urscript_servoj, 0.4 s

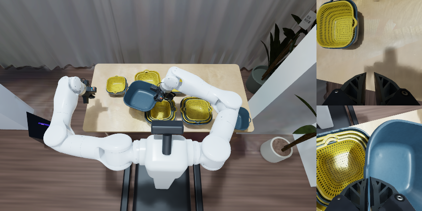R joints -12 -62 10 -94 0 -7 77, 400 48 189, -5 36 -93, 34 88 33, 2. L joints 41 -12 -38 -76 -4 -4 -70, 446 471 151, 29 -19 -94, -96 -7 -28, 12. Camera -193 31 1240, 46 0 -89, 1 -100 0
servoj([-0.2020, -1.0829, 0.1728, -1.6470, 0.0048, -0.1264, 1.3458]) # right
rq_move(248) # right
servoj([0.7134, -0.2135, -0.6567, -1.3285, -0.0783, -0.0710, -1.2177]) # left
rq_move(217) # left

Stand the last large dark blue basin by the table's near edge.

servoj([-0.1250, -1.2885, 0.0827, -1.4779, 0.0533, -0.2808, 1.3152]) # right
rq_move(255) # right
rq_move(219) # left
